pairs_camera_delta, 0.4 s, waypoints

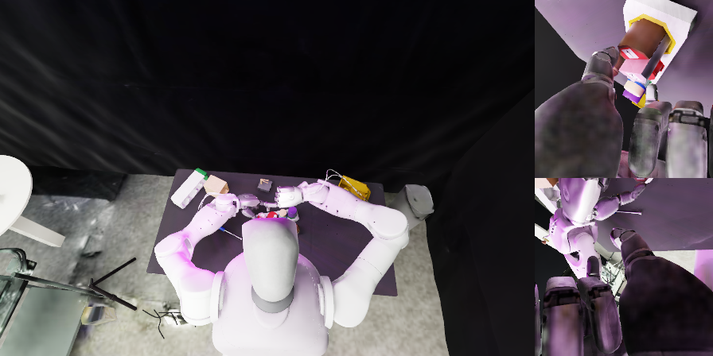R 18 113 1215, -61 15 78, 79 20 58, 34, tips -46 -74 199, -44 -117 199, -25 -78 97, -4 -80 91, 14 -84 82. L -24 190 1387, 51 69 51, 54 -72 43, 59, tips -49 69 196, -49 140 196, -22 83 95, -3 85 90, 15 90 78. Camera 1357, -1 -50 -87

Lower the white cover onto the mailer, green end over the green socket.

R: position x=+0 y=+0 z=+0 rotation rx=+0.0 ry=+0.0 rz=+0.1 grip=+3 thumb thumb_x=+0 thumb_y=-1 thumb_z=+0 index index_x=+0 index_y=+0 index_z=+0 ring ring_x=+0 ring_y=+0 ring_z=+0 little little_x=+0 little_y=+0 little_z=+0 | L: position x=+1 y=-12 z=-19 rotation rx=+0.0 ry=+0.1 rz=+0.0 grip=+31 thumb thumb_x=-5 thumb_y=-14 thumb_z=-1 index index_x=-8 index_y=+18 index_z=-2
